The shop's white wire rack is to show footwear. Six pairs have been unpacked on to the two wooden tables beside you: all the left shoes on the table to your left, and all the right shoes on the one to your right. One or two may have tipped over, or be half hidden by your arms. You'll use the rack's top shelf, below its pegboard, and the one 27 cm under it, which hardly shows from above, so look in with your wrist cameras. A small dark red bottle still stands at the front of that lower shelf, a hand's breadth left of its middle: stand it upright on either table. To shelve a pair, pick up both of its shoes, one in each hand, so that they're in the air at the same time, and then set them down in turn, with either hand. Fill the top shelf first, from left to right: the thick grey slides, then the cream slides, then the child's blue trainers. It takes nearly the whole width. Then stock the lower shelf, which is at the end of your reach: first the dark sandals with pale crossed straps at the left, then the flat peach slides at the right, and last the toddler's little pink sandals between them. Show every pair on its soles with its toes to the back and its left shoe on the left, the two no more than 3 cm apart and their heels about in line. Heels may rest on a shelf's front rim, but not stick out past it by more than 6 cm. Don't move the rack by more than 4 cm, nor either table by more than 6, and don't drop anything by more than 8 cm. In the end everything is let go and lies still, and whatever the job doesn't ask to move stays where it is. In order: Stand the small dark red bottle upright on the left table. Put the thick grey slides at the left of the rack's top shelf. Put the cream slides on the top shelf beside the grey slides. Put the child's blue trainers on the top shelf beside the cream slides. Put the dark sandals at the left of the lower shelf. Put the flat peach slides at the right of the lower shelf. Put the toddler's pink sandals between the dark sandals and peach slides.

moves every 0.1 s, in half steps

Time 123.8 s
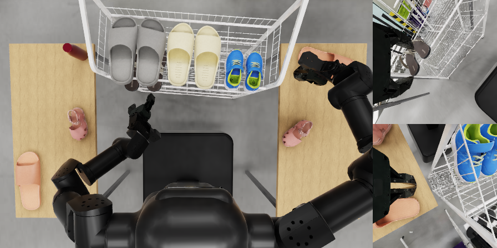C594 R617785286480597515545496589000e621672207 L444823259492583556417526450089e404714179

R557492543506508477500e488510515 L461484448499464485500
R556494540506510477500 L462482449499466485500
R556494540504508476500 L462480449499464485500
R557492543505508474500 L462478451498464487500
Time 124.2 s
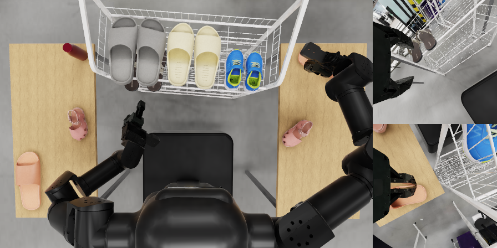C594 R628783295498598520548484586000e618674211 L436820248487585552437533430089e400711169

R560492542507510473500 L462480449498466487500
R560492540507508473500 L460480450498466487500
R538496519503504484500 L462478449498464487500
R514500503 L464476452498464487500e491482452
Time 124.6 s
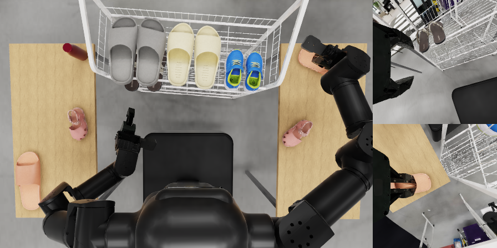C594 R636782302512597523549474583000e614675215 L428816239482587547458536417089e397708161

R510500495 L464476452498466489500
R508500496 L459476452498466489500
R508500496 L462474451498466489505
R508500496 L460474450497466490505
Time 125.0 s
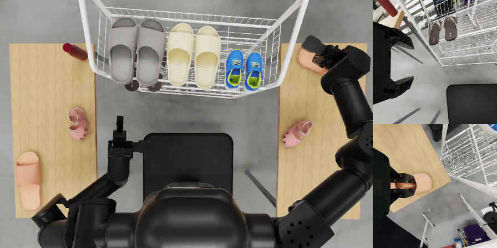C594 R637782302512597523549474583000e614675215 L419811226479590538487536408091e394703152

R507500498 L462474451497468490500
R504500499 L461472453497468490500
L461472453495466490500
L461472453494466492500
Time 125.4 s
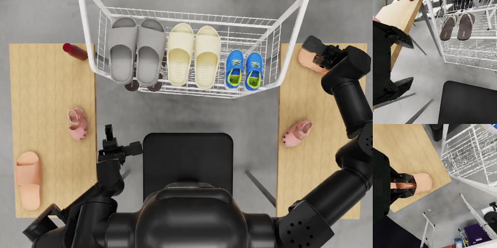C594 R637782302512597523549474583000e615675215 L411806215477593528512532406094e392697145

L461472455496468492500
L461472453496470492500
L459472452494470492500
L459472452494468492500
